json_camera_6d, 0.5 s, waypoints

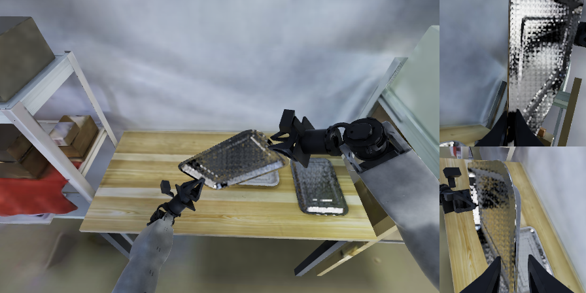R 143 -8 574, -66 1 75, 36 -87 34, 26. L -62 117 754, 70 -71 -12, 34 48 -81, 6. Base. Camera 880, 0 -66 -75
{"right": {"position": [0.143, -0.008, 0.574], "rotation": [-0.653, -0.499, -0.570, 0.365, -0.866, 0.341], "gripper": 0.026}, "left": {"position": [-0.062, 0.117, 0.754], "rotation": [-0.630, -0.519, -0.577, 0.345, 0.479, -0.807], "gripper": 0.006}, "base": [0.000, 0.000, 0.000]}

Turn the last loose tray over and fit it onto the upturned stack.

{"right": {"position": [0.145, -0.006, 0.581], "rotation": [-0.655, -0.508, -0.559, 0.367, -0.861, 0.352], "gripper": 0.029}, "left": {"position": [-0.059, 0.116, 0.756], "rotation": [-0.630, -0.520, -0.577, 0.346, 0.477, -0.808], "gripper": 0.000}, "base": [0.000, 0.000, 0.000]}
